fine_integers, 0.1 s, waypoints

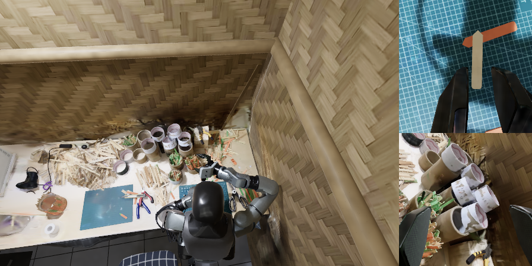R 274 68 326, 43 85 -30, 69 -9 72, 67. L 155 -19 30, -7 -55 -83, -99 11 1, 20. Camera -120 36 1208, 54 3 -84, 7 -100 1
27358,6787,32619,-13475,-20131,-17615,6700,15462,-1897,2957,17753,-19655,5216,1968

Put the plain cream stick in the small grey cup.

27343,6743,32673,-13572,-20162,-17583,6799,15400,-2007,2562,17864,-19565,5306,2028
